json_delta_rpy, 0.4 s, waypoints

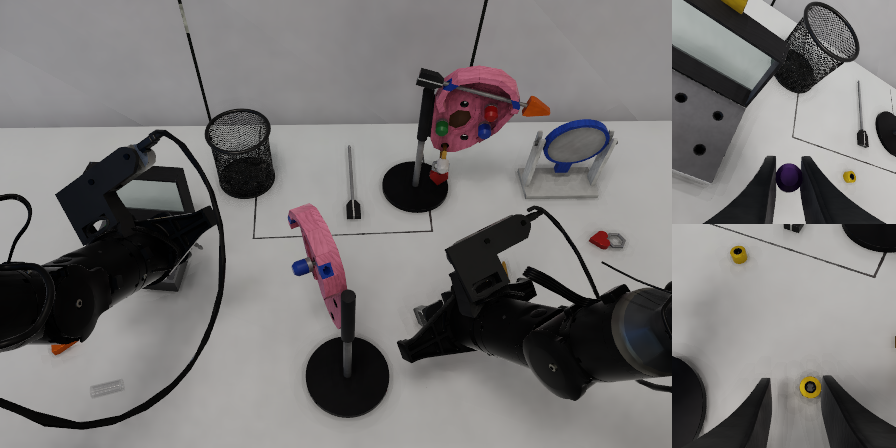R 335 -111 42, 59 34 -73, 48 -88 -3, 31. L 389 180 117, 76 -20 -62, 17 -86 48, 15. Camera 2 0 623, 62 0 -78, -1 -100 -1

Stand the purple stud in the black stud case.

{"right": {"position": {"x": 10.7, "y": -6.3, "z": -3.5}, "rotation": {"roll": -0.1, "pitch": -2.7, "yaw": -1.0}}, "left": {"position": {"x": 38.4, "y": 41.0, "z": -11.2}, "rotation": {"roll": 17.2, "pitch": 2.1, "yaw": -8.9}, "grip": 0.00}}
